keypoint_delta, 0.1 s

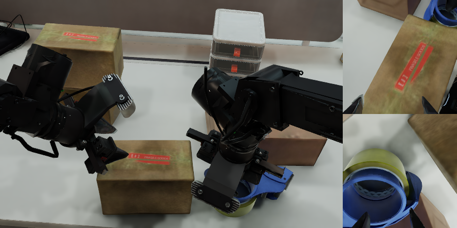R 120 517 398, 0 96 27, -89 -12 44, 39. L -83 461 412, 58 72 39, 47 9 -88, 58. Camera 623, 2 69 73, 100 -3 0

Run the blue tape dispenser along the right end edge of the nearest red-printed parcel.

R491504510507499485507511464 L510497507494505483508510480
